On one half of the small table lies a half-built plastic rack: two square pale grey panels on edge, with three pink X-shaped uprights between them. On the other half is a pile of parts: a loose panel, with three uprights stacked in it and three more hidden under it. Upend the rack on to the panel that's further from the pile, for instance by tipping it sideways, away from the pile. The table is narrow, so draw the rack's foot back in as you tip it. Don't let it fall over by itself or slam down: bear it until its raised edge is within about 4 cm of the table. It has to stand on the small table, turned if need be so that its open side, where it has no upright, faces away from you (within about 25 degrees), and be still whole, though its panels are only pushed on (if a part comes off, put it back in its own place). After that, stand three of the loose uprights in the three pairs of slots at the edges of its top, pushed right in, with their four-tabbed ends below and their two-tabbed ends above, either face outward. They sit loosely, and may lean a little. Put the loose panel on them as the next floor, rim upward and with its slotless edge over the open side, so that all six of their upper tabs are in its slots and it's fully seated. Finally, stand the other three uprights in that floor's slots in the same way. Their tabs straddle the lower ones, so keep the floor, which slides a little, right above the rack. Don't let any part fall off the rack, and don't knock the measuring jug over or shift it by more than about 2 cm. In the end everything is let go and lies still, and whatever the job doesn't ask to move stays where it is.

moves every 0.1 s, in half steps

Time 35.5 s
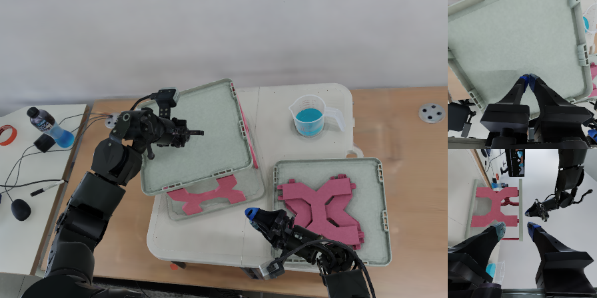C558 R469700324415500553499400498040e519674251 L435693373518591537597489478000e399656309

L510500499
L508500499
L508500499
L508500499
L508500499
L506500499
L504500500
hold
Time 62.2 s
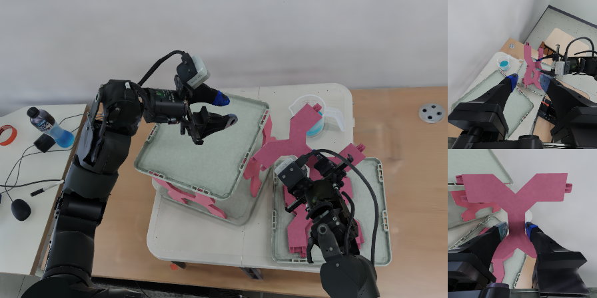C558 R503685349483539591574444537032e521672250 L474646356578559520532490406042e403647315

R488460518527476487490
R490458519527476487490
R490456517527476487490
R490456519529478486490
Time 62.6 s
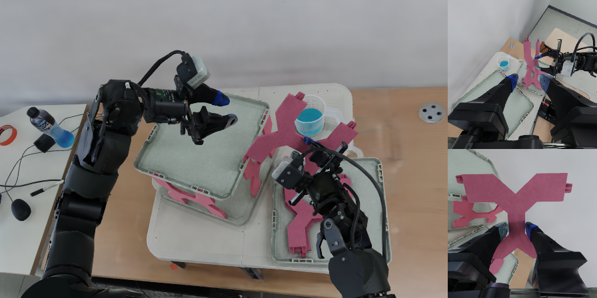C558 R500677352470523593562431537032e525670252 L474646356578559520532490406042e403647315

R488456520529478486490
R488458520527478487490
R490454519527478487490
R490454519529478486490
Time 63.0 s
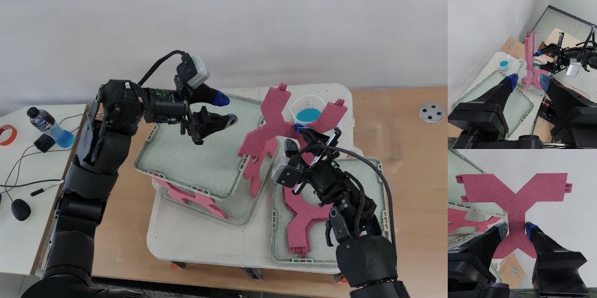C558 R497668355455508589550419532032e528668257 L474646356578559520532490406042e403647315

R490454519529478486490
R488456520529476486490
R491452521529476486490
R498470516517488492490
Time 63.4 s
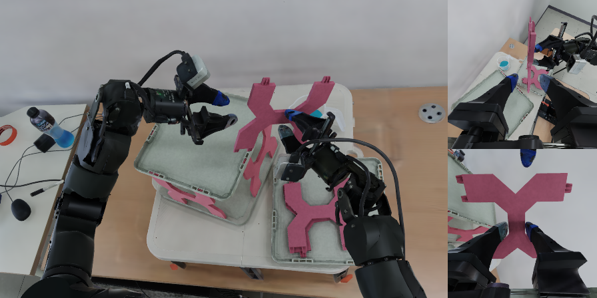C558 R494660358442496581538411523032e530666264 L474646356578559520532490406042e403647315

R503488510506498497490
hold
hold
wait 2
L514510502
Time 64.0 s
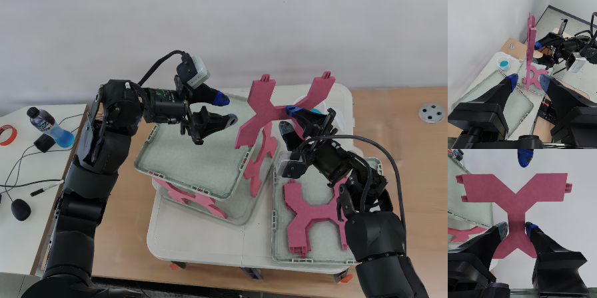C558 R495660359441496581537410522032e530665265 L474646356578559520532490406042e403648315

L529522504
L537532504
L533532506496500502500
L519520504
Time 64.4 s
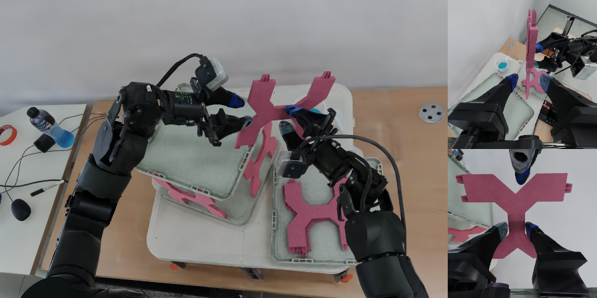C558 R495660359441496581537410522032e530665265 L480651357578560520532490406042e407649315

L517514504
L517514508
L519518504
L512512502
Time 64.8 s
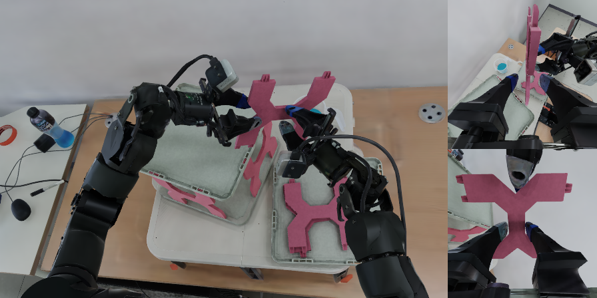C558 R495660359441496581537410522032e530665265 L484654358578560520532490406042e410649315

L508510503
L511510505
L511510505
L510512503
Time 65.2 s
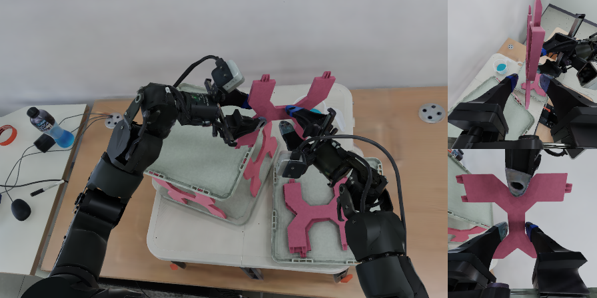C558 R495660359441496581537410522032e530665265 L486655358578560520532490406042e411650315

L510510503
L506508501498500500460
L502504502500500500460
L500502502500500500473
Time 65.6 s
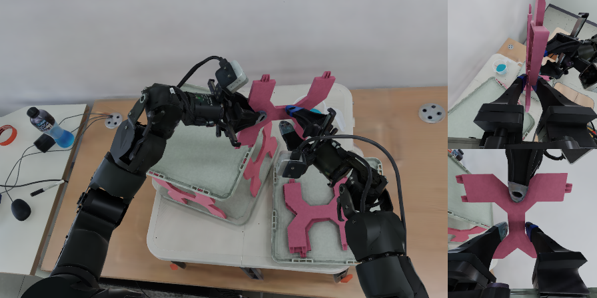C558 R495660359441496581537410522032e530665265 L487656359578560520532490406008e412650315

L500502502500500500493
L500502500500500500493
L500502500500500500493
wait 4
R500500500500500500526
R500498500500500500526
R500500500500500500521
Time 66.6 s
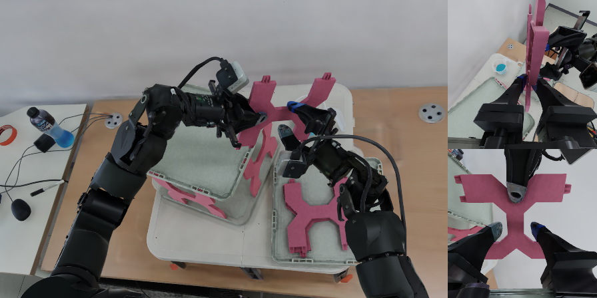C558 R495660359441496581537410522054e530665265 L487657358577560520532489406008e412650315

hold
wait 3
R505500493
R510500485
R524506463
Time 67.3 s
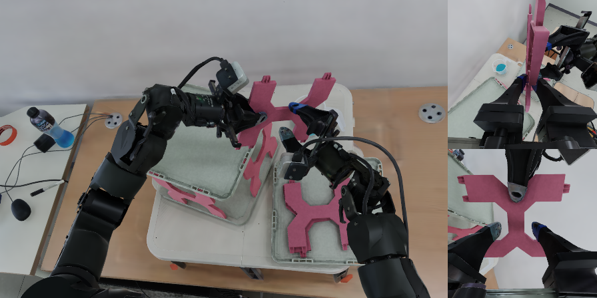C558 R496660357441496581537410522056e531665263 L487657358577560520532489406008e412650315

R536508445498500498500
R511516462495498493500 L471502514504492498493
R480518486495496489500 L443506525507482495493
R466514500496494486500 L418510536509474493493
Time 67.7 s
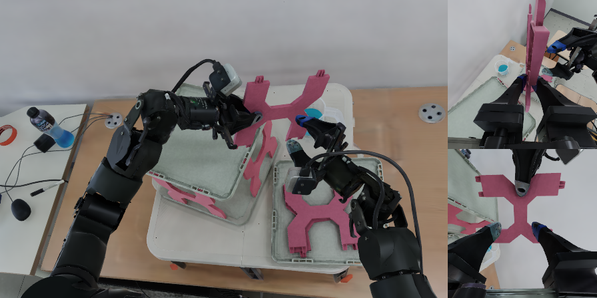C558 R497662351440501580532409525056e534663258 L483657360578557526536491407008e409652314

R476508501497496492500 L433512530506480497493
R467506508497496492500 L439510526508482497493
R452512516494494487500 L431508531511478495493
R438512520494492487500 L410512539509472495493
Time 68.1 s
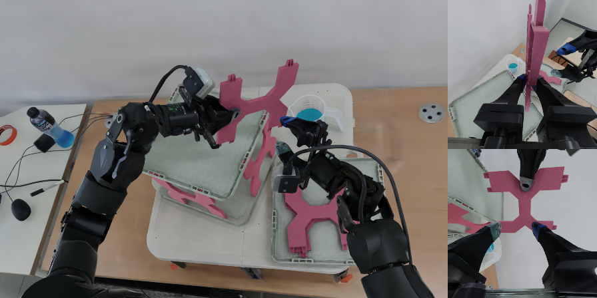C558 R490665353438509578523407529056e532663261 L472658365577551539548495412008e401656309

R459504513499496492500 L437510526506482499493
R459504511499494490500 L439506526508482499493
R452512516496494486500 L429506529509480495493
R440510520494492487500 L408512538509474495493
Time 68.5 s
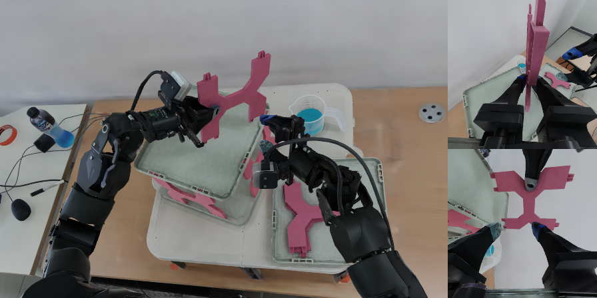C558 R481666356436516575514406532056e530665267 L461659370574545550558497418008e394658305

R459506513497496490500 L433512526506480499493
R462506515499496490500 L438508524508482499493
R452514518494494487500 L429506527512480497493
R440512520494492487500 L407512534510474497493
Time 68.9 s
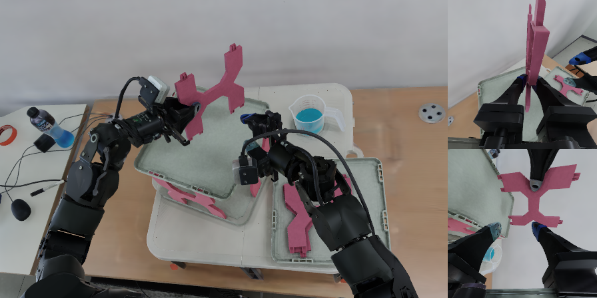C558 R472669359435524572505407535056e526666274 L450661374569539561567499426008e389660300

R461504513497496490500 L434508522506482499493
R461508513497496490500 L436508522506482499493
R452514518496494486500 L425506529510478497493
R440514520494492485500e478486551 L407512534510472497493
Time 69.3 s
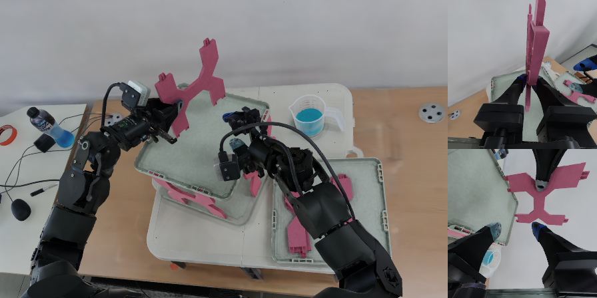C558 R464671362435532569496408538056e522665281 L440661379563532571575500434008e386661296

R462506515497496490500e490482535 L432510522506480499493
R462506515497496490500 L434510520506482499493
R454514518494496487500 L425506527510480497493
R440514518494492485500 L407510534508474499493
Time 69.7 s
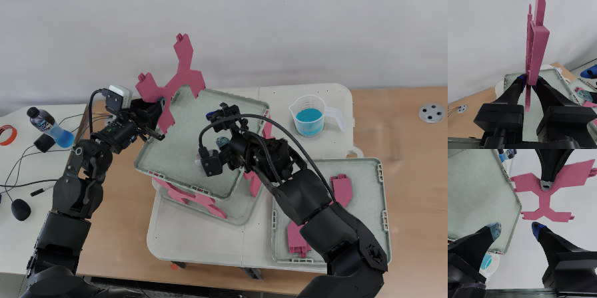C558 R456673365435538566488409541056e519663287 L431663382556526579582499442008e384662293

R461506513497494490500 L434508520504482501493
R458508517497496488500e479474539 L436508520506482499493
R448514521496494484500e471466546 L430510523510480499493
R442512517496492482500 L426516523508480499493
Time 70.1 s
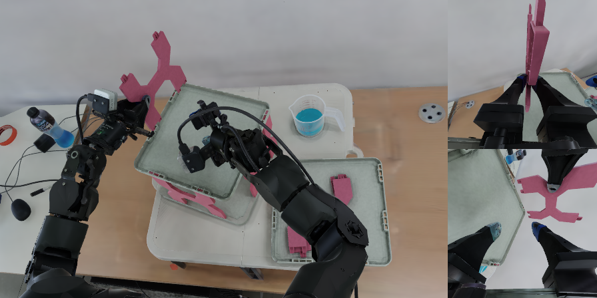C558 R446676368437547561477413543056e512659296 L419665387546520587589499454008e384662291

R465504512499496490500 L451510514504488500493
R473506509497498492500 L471510508500492502493
R473510509497498492500 L482512502
R469506510497496492500e483470526 L486514502
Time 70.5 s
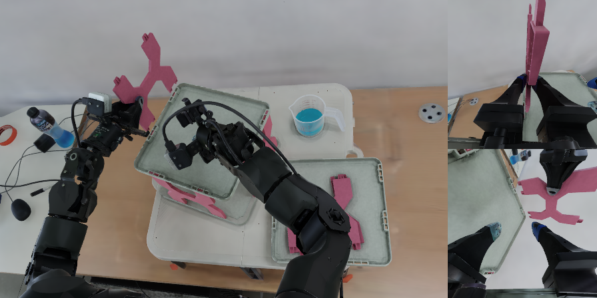C558 R440677370438552559472415545056e507656300 L414667389541519589591499458008e383662290

R477506507499496494500e489466524 L488516501
R487502510501498492500 L492512499
R487504508499498494500 L494512499
R483502506500498496500 L496512500
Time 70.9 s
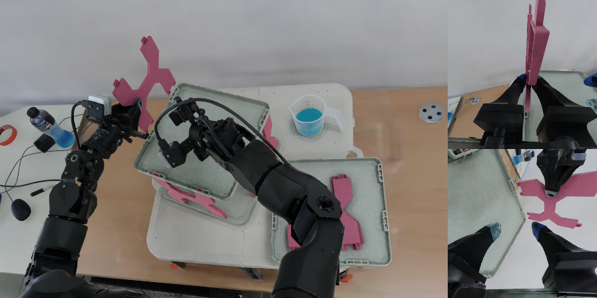C558 R437677372439554558468416545056e505652303 L413669389541519589591500459008e383663290

R482504504498498496500 L496510500502500500493
R482504502498498496500 L498510500
R488502503 L502508500
R494502501e499488506 L504506500
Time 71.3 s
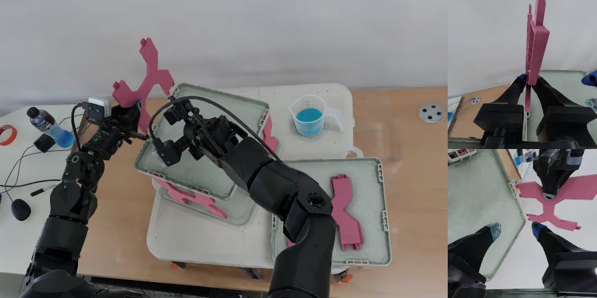C558 R434678372440556556466418546056e502650305 L412671389540518590591500459008e384663290

Re502490504 L504502498
hold
hold
hold
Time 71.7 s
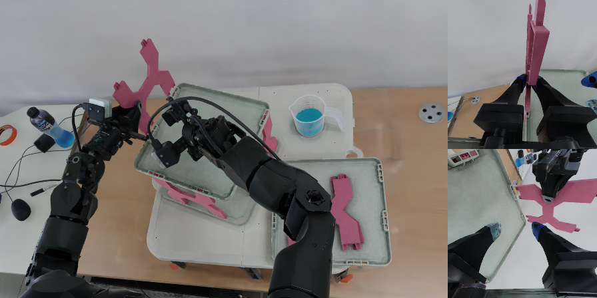C558 R434678372439557556465418545056e502649305 L412671389540519590591500459008e384663290

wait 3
L502502498
L503502496
L503502496
L501502496
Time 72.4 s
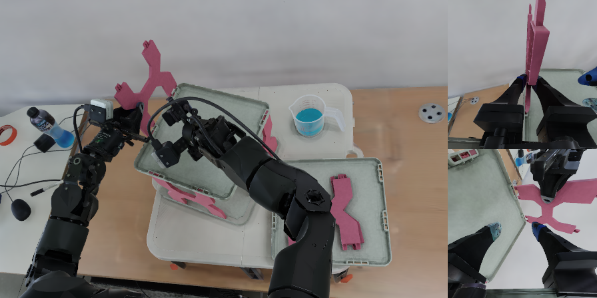C558 R434678372440557556465418545056e502649305 L413672388541519589591500458008e384663289

L500504496
L498504498
L498504500
L496504502
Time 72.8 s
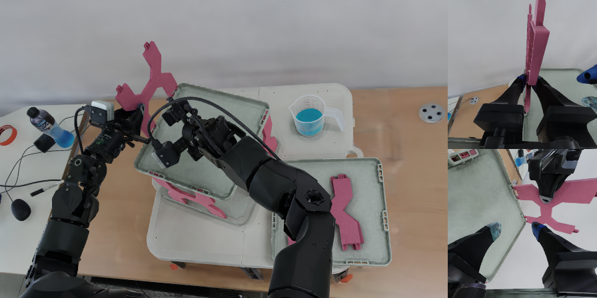C558 R434678372440557556465418545056e502649305 L413672388542518589591500458008e383663289

L496504502
L498502500
L498502500
hold
L498504500
L496504500
